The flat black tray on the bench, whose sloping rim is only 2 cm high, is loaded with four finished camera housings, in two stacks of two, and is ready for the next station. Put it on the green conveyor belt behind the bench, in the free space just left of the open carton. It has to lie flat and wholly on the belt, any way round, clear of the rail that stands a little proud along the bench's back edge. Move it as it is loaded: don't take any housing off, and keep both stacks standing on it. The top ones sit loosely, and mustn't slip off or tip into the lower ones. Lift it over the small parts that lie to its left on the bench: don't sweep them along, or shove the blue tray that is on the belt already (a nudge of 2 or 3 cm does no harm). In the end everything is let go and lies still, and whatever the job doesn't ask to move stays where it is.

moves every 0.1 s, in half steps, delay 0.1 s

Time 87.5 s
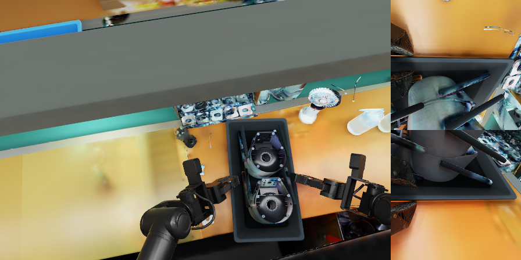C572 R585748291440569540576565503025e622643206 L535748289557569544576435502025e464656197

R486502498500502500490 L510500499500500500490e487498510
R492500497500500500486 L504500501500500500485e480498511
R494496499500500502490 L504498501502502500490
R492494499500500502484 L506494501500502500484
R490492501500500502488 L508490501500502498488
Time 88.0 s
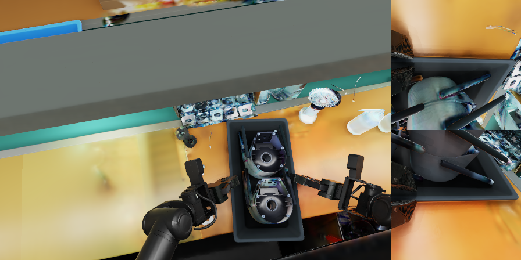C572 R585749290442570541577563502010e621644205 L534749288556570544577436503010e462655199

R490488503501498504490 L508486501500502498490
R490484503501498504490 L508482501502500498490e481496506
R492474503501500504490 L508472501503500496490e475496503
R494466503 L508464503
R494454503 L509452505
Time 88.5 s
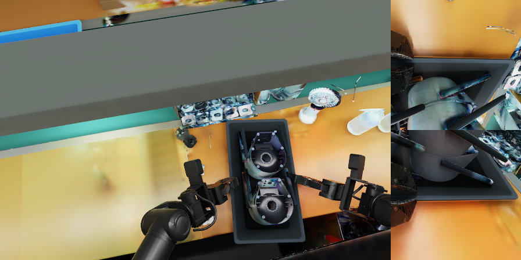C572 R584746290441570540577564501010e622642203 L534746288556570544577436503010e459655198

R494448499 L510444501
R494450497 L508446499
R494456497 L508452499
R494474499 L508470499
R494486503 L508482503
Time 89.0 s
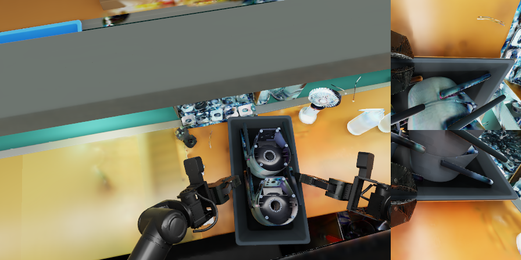C572 R585736289441570540577564502010e624640198 L534737287556570544577436503010e456654195

R492494503 L508490503
R494492503 L508488503
R494492503 L508490503
R494494503 L507490505
R494494503 L508492503
R494496503 L508492503
R494496503 L506492503
R494496501 L506492503
R494496501 L508494501
R494496501 L508494501
R494498501 L508494501
R480498499 L494494497
R466496497500498500491 L480494495
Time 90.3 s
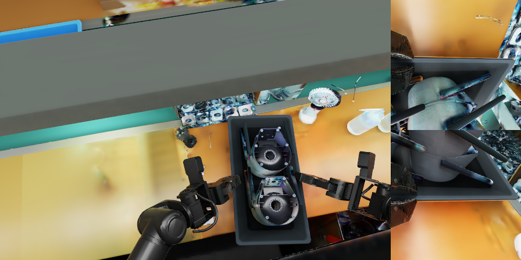C572 R584736289441570541577564502010e624640198 L533736287556570544577436502010e455654194

R443498492500496500491 L457496488500498500490
R429498488500494502491 L442496482500496500490
R445500491 L457498486
R443498492 L455498488500498498490
R430498493502496502491 L443496486500496498490
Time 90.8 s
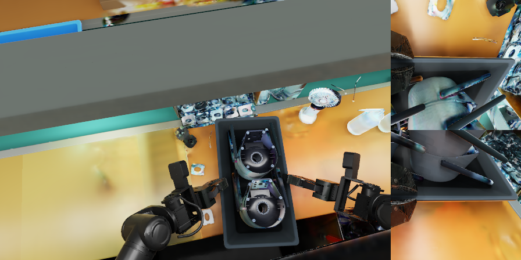C572 R572736287440570539577564504010e620642197 L522736284556569546577436504010e448651190

R417498489 L430498482
R444496493 L459498488
R444496495500496502491e496504503 L457498490500496500491
R432496493e495506507 L445496487
R417496489500494502490 L432498483500496498491
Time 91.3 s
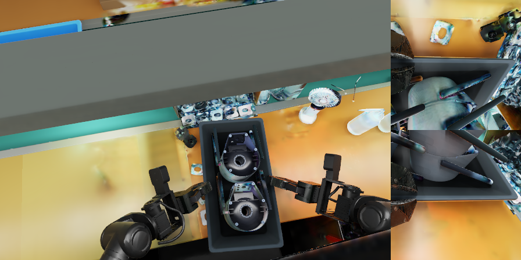C572 R557736286439570537577564506010e615644196 L507736281554570547577436507010e441647185

R444496493 L459498488
R443496492500496502491 L457498488500496500491
R431496491500494502491 L443496486
R415496489502494502491e487510510 L430498482500496500491
R443496492e502504512 L457498490e492490483
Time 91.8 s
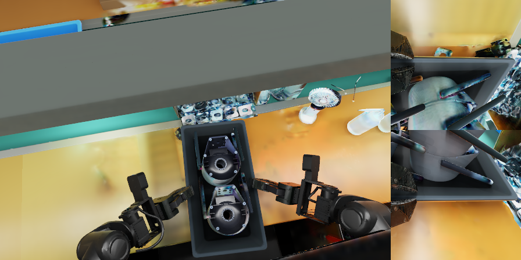C572 R544736284438570536577564509010e611646197 L494736278553570549576436509010e434642182

R445496489500496502490 L459500486500498498491e494490481
R433498489498494502491 L448498485500496498490
R415496489499494504490 L430500482
R441496492 L455500490
R441496488e496506518 L455502488500496500491
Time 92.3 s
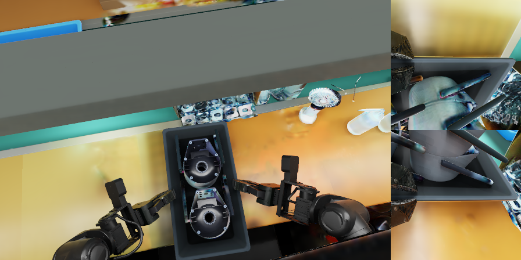C572 R529736282437570534576564512010e608648199 L479736274552570550576436510009e429637178

R427496488500496502490e493508523 L444500484
R414496482500492502491 L430502479498496500491
R441496490 L455500486
R441494492500496502490 L455500488500496500491
R427496490500496502490e482512528 L443500486
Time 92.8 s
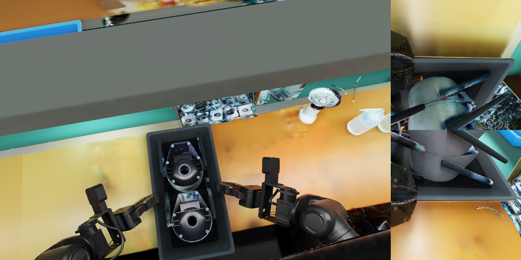C572 R516736281436570532576563513010e604650203 L466736271550569552576436513009e425633176

R413494488499494504490e479514536 L427500484500496500491
R441494492499494504490 L457500490
R442494498500496502491 L456502496500496498491
R425496502500496502491 L442500498
R411492504499494504490e463514548 L427500502500496500491
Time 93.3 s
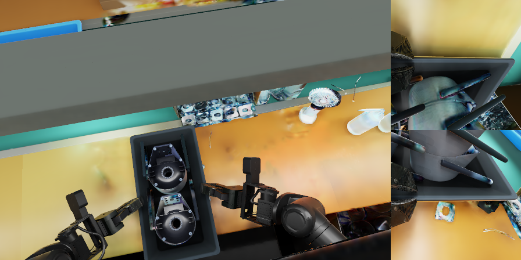C572 R501737280435570530576563515010e599652209 L451736269549569553575435515009e422630176

R439490506e488508545 L453498504e497498506
R444494515 L458500514
R434500523 L450506526500498500491
R421498532502498502491e450506560 L435506534
R442494523e477502553 L458500527
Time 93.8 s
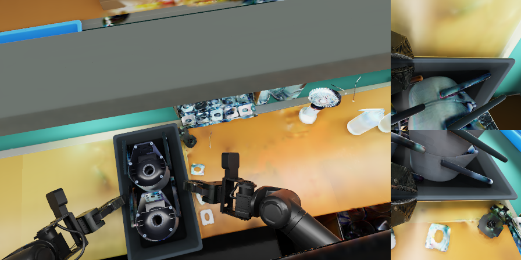C572 R487738284435570529575564516010e591654219 L437737272547570554575436517009e420631182

R453502532 L469508536
R458514543 L474520545
R457508547 L473516551
R466508542e472492559 L482516546
R475514533e480490558 L491520539
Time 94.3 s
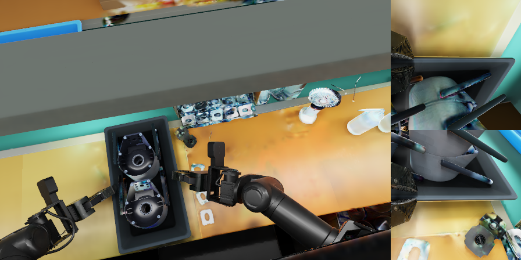C572 R479741293434569529575564516010e583654230 L429741281547570554575436517009e421634193

R482514528 L498520532
R486504516 L501510522
R484502512 L500508516
R485506508e488492529 L500512514
R487506508e490492531 L502512514
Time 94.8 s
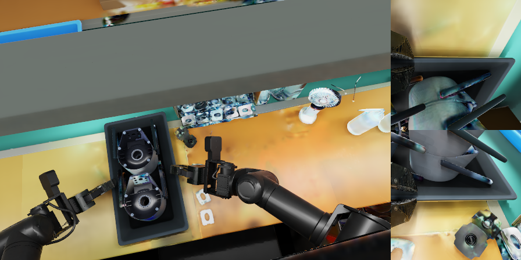C572 R478746297434569529575565516010e580653238 L428746285547570554575436517009e424637200

R489500507 L504506513
R489500505 L505504509
R490504501 L503508504
R492504499 L502508502
R492504499e498494518 L500508502
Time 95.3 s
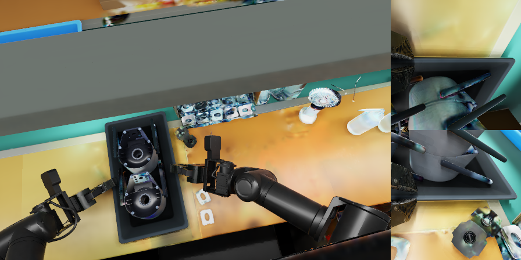C572 R478747298434569529575564517009e579652242 L428748286547570554575436517009e425638204

R492504497e499494520 L500508502
R496504499 L502508502
R498504498 L504508501
R499504496 L504508499
R499504496 L504506497
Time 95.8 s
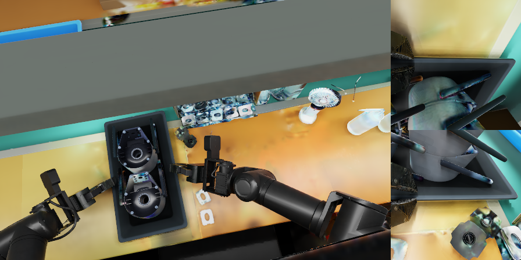C572 R477748299433568529574565517009e579651244 L427748287548569555575435516009e426639205

R499504496 L504506497
R499504494 L504506497
R499504494 L505506495
R499504494 L505506495
R499502494 L504506497
R499500494498498498514 L503504494498500500514
R501498494 L503504494
R503496496500498500508 L499502494498500500508
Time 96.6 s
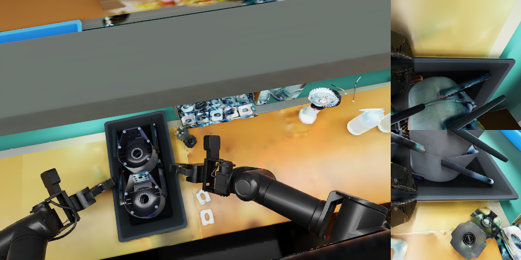C572 R476747298433569528574565517017e580651244 L428748287548568555574435516017e425638205

R510498503 L491502491
R517496506 L481496489
R525490507e533496512 L471492488
R537476511500502498504e553496513 L459478486498498502504
R546466516 L452466483
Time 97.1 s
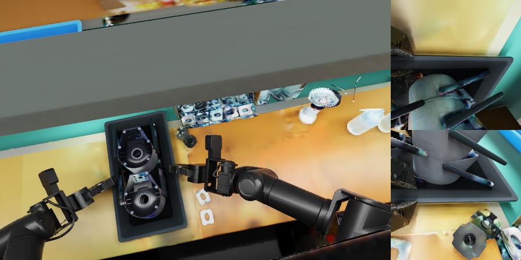C572 R479744298433569527574565517020e586651245 L426745287549568555573434516020e424637202

R553458511 L453468459496484499505
R557458500 L460478436494470497500
R543474498 L477498434492478497500
R534480499 L485500431492480497500
R535474497 L487492430492474497500
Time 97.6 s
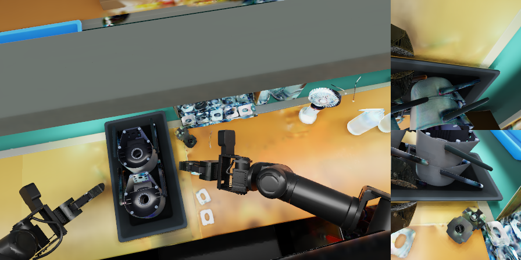C572 R488734298433569528574565518023e599650244 L420738278541567562566431530024e420632187

R534472499 L487496418492476497500
R533478498 L497496417492476497500
R528480500 L501498415492474497500
R524484501 L509500418493476495500
R518494504 L515502419493474495500e545490421
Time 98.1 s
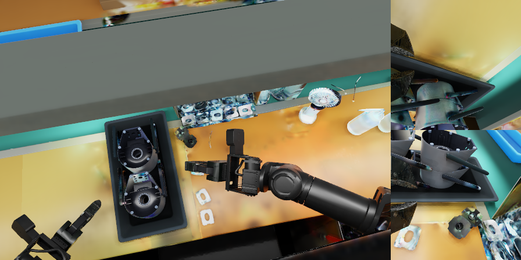C572 R493728297433569528574565518023e606648243 L421735263531567567555430545024e423628169

R512502504 L519500422493472495500e555490419
R510504503 L520502426493474495500
R509504505 L523504431493476495500
R509504505 L531504432493472495500
R506504503 L533506434493474495500
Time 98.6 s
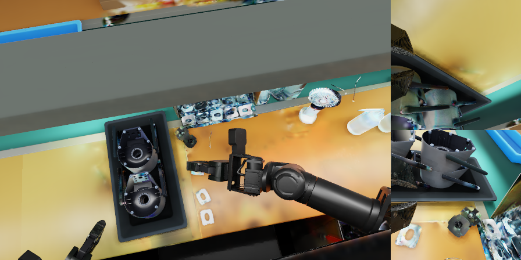C572 R494727297433569528574565518023e608648243 L428734246517569570537429560024e438624150

R504504503 L541506439495474495500
R504502503 L544508441495472495500
L548510444493476493500
L553512453493476493500
L558512461493472493500
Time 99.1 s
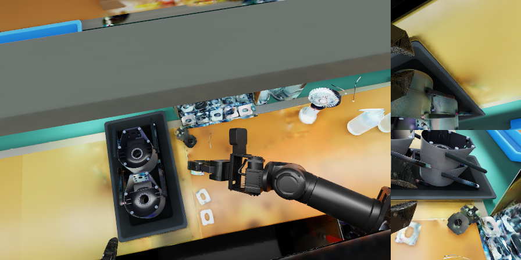C572 R495728297434569528574564517023e608648243 L439734235505570571518429568024e455622139

L563514464493476493500
L564516476493476495500
L565518484493474495500e547496492
L566514491495476491500e533496494
L546512488495490495500
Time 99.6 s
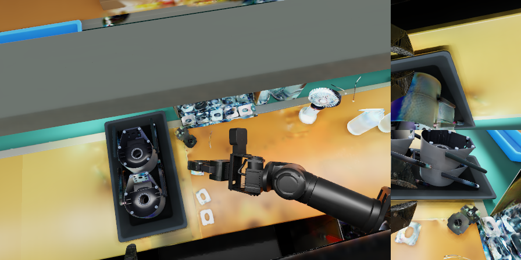C572 R495727297434569528574564518023e608648243 L455737232493573568497431573024e470621136

L533512496496490497500
L528512502496488497500e501506504
L532512504497490496500e489508505
L528510504496494497500
L520510501496494497500
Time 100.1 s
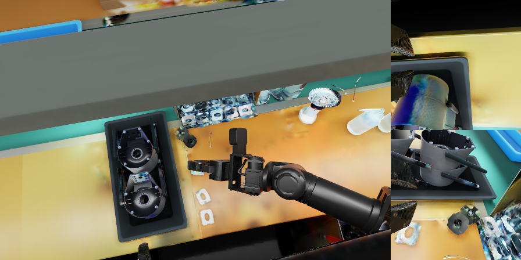C572 R494727297434569528574564518023e608648243 L461738233488574566489433573024e473622136

L518508502498494500500e483506504
L512508500498496500500e471506504
L520508501496500497500
L514508500496496499500
L510506501e481508506
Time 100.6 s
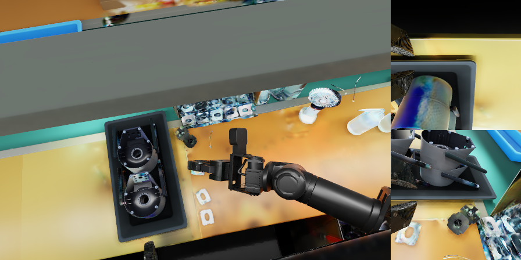C572 R495727297434569528574564518023e608648243 L465739234486575565483434573024e471623137

L508506497e473506504
L504504499
L501504496
L497504496
L499504494
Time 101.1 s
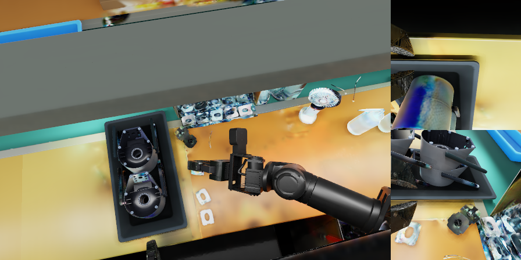C572 R495727297434569528574564518023e608648243 L466739234485575564483434573024e469624138

L499506494
L499504494
L499504496
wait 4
L492516513
L487532524
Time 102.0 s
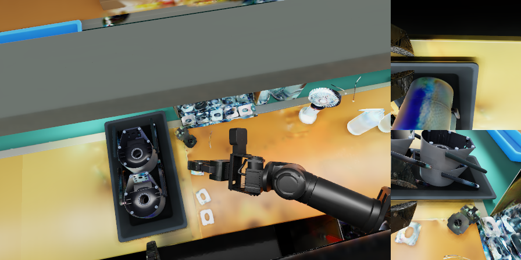C572 R495727297434569528574564518023e608648243 L466741234485576564483435574024e468626139

L486534532
L490532533e471534532
L494522529e468528528
L498512528
L499506522
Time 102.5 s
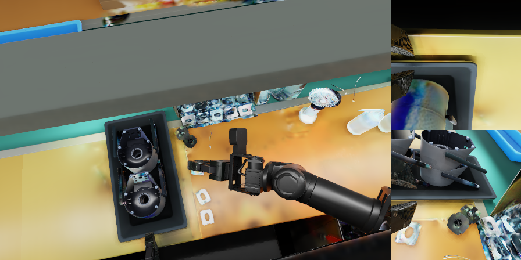C572 R495727297434569528574564518023e608648243 L463748241485575564483434574024e465632145

L498502518
L500500512500500500491
L501500508500500500491e481504508
L501498504500500500486e477502507
L503494506500502498490
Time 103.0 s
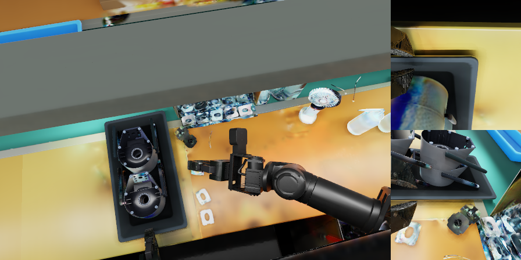C572 R495727297434569528574564518023e608648243 L462748244485576564484435574015e463634147

L503494504500500498485
L501490506502500500489
L501484506502500500492
L503480504500500500492
L501472506498500498492
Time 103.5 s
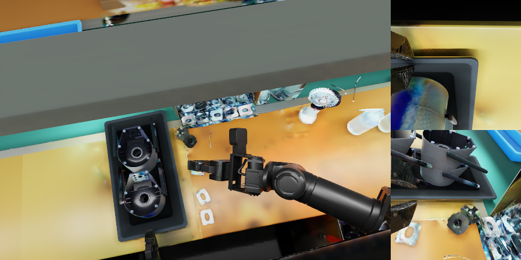C572 R495727297434569528574564518023e608648243 L463746244485577563483436575008e460633147

L501468506496500497492e481486491
L499466506496500499492
L501468506496500499492
L501480506
L501490504
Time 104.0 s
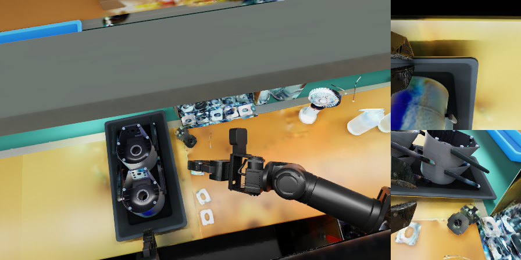C572 R495727297434569528574564518023e608648243 L463740244486580559482439578008e458631145

L501494504
L501494504
L499496504
L499496504
L499496504
L499496504
L499498504
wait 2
L499500508
L496500516
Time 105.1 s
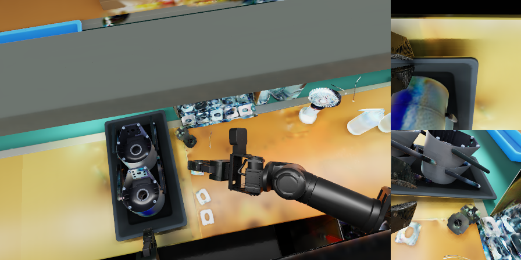C572 R495727297434569528574564518023e608648243 L463740245486579559482439577008e458631146

L494500529
L491502537
L487502549
L486502557
L486502563
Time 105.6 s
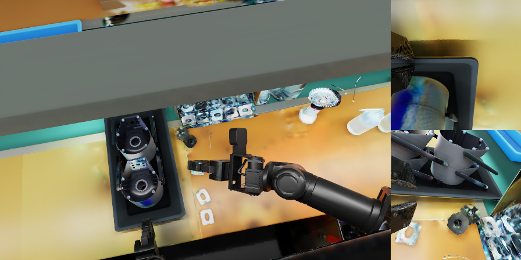C572 R495727297434569528574564518023e608648243 L460740254486579559483439577007e457635150

L485502565498500498493
L486504563
L483502564
L484504562
L486504563
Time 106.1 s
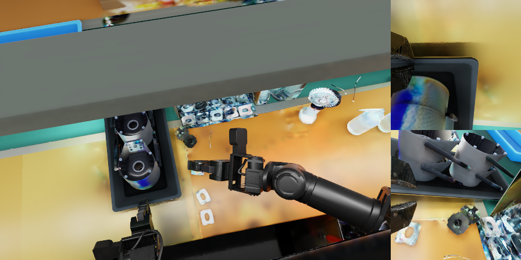C572 R495727297434569528574564518023e608648243 L456740270487580559483440578007e455642160

L486504561498500500493
L488504561
L490504561
L490506561
L490508559496500497493
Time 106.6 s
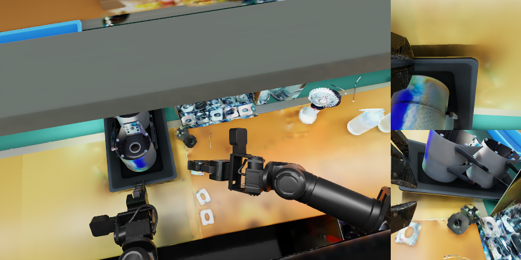C572 R495727297434569528574564518023e608648243 L452740286487580559483440578007e454648172

L490508557
L490508557
L490508561
L489506565
L489504565
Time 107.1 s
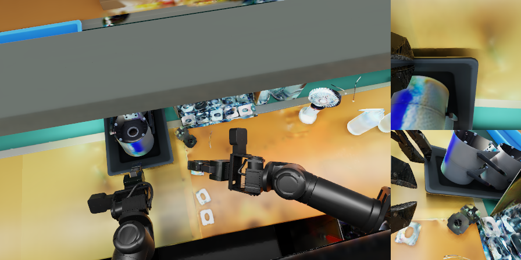C572 R495727297434569528574564518023e608648243 L449742300488581557483441579007e454652185

L489504565502500500493
L489504565
L489504563
L489504565502500500493
L489504565
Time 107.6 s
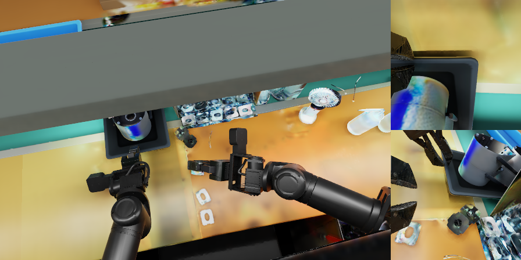C572 R495727297434569528574564518023e608648243 L446744314487580558483440579007e454653198

L489504565
L489504565502502498493
L489504567504502499494
L489504565506500501494
L491502565
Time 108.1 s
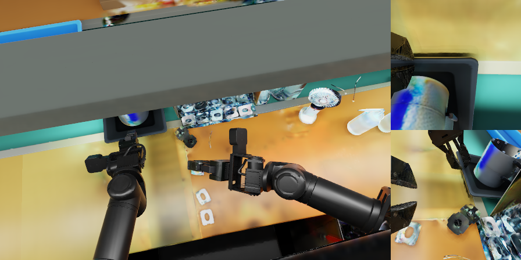C572 R495727297434569528574564518023e608648243 L442745330487578561484438577006e454652215

L496500542e494486546
L495500538504500501494e494484544
L491506535
L492504529
L498504528502500500494
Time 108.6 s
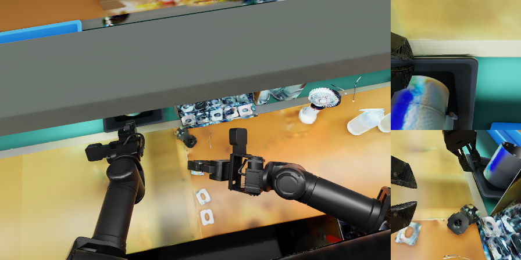C572 R495727297434569528574564518023e608648243 L440746339487577563485436575006e455649227

L501510522
L501510520
L502504514
L503504510
L503510508502500498494
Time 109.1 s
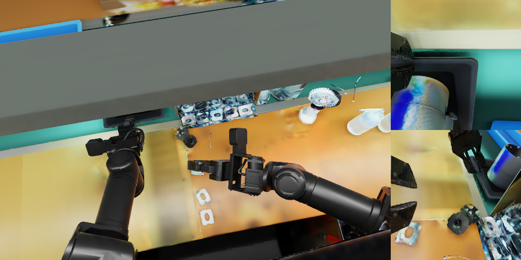C572 R495727297434569528574564518023e608648243 L439749343487576563485435575006e457646234

L503512510
L503510508
L503510506
L504508503
L504506499
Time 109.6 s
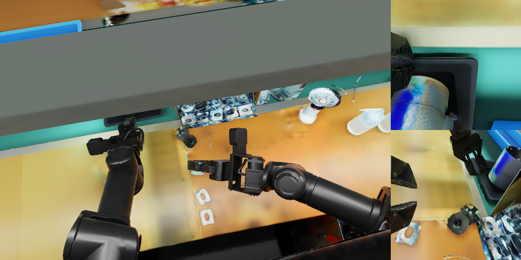C572 R495727297434569528574564518023e608648243 L438750345487575565485434574006e459643240

L504504497
L504504497
L504504497
L504506497
L504504497
L503504496
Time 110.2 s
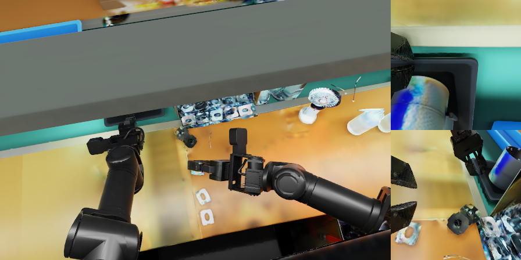C572 R495727297434569528574564518023e608648243 L439750345487575565485434574006e459642241

L503504496
L501504496
L500504498
L500504498
L501502496
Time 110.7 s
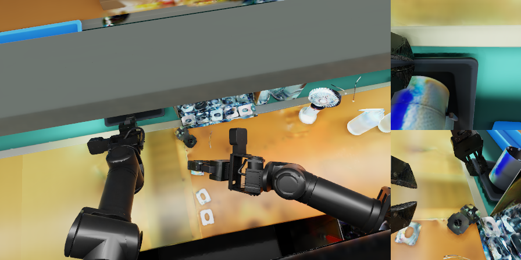C572 R495727297434569528574564518023e608648243 L439751346487575565485434574006e459642241

L501502496
L499500496500500500514
L499496496
L499494492
L500494488500500502496
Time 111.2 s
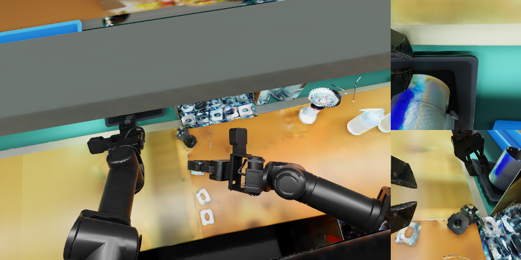C572 R495727297434569528574564518023e608648243 L440749346488575565485434574016e458644238

L498492482
L499488480
L499474478500500500506
L501464474502500500507
L503444464502500500513e457516417
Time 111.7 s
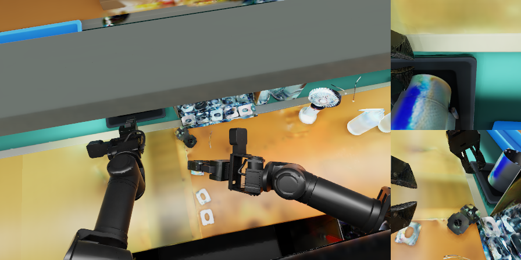C572 R495727297434569528574564518023e608648243 L441745340488576564485435574014e454648225

L504430452502500500510e454512409
L510424459504502503507
L511430461
L503456480
L497480496
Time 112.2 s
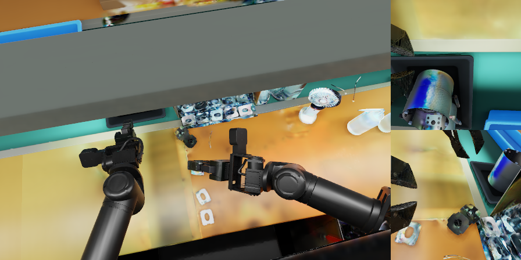C572 R495727297434569528574564518023e608648243 L442731330487576564485435574024e447651209

L496494501
L496492503
L494492503
L494492503
L496496503
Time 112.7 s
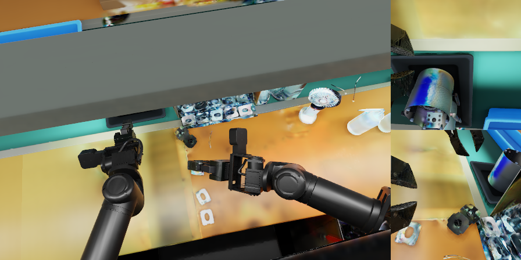C572 R495727297434569528574564518023e608648243 L442730330487575564485434574024e446651208

hold
hold
hold
hold
hold
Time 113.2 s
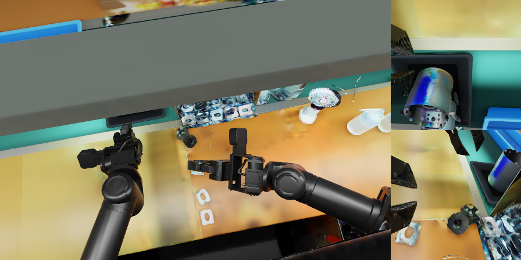C572 R495727297434569528574564518023e608648243 L442730330487575564485434574024e446651208

hold
hold
hold
hold
hold
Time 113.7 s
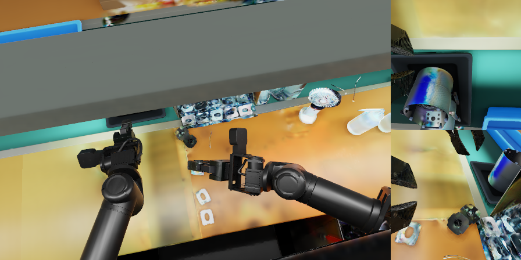C572 R495727297434569528574564518023e608648243 L442730330487575564485434574024e446651208

hold
hold
hold
